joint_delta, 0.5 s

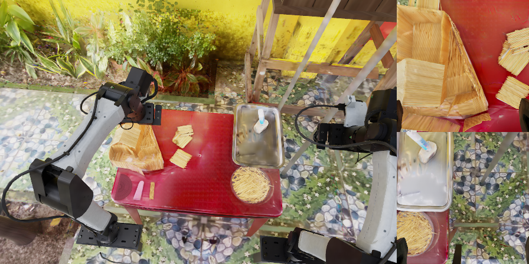R joints -12 76 98 -84 -6 -11, 271 -350 324, 49 0 -87, 1 -100 0, 98. L joints -16 92 90 -68 -8 -19, 350 233 219, 36 4 -93, 7 -100 -2, 98. Camera -94 17 919, 50 2 -86, 8 -100 2

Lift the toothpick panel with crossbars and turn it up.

L404746649534454319500
